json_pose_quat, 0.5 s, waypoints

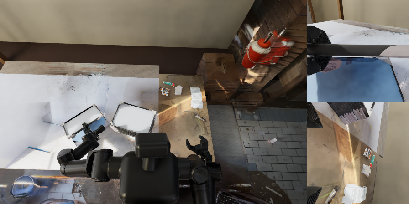R 280 -330 266, 81 23 -55, 28 -96 1, 103. L 407 585 135, 69 56 -47, -36 -30 -88, 19. Camera -88 -1 1538, 47 -1 -88, 2 -100 2
{"right": {"position": [0.280, -0.330, 0.266], "rotation": [0.063, -0.871, -0.124, -0.472], "gripper": 0.103}, "left": {"position": [0.407, 0.585, 0.135], "rotation": [0.466, -0.774, 0.368, -0.222], "gripper": 0.019}}

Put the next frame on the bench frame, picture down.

{"left": {"position": [0.387, 0.565, 0.085], "rotation": [0.466, -0.771, 0.369, -0.226], "gripper": 0.055}}
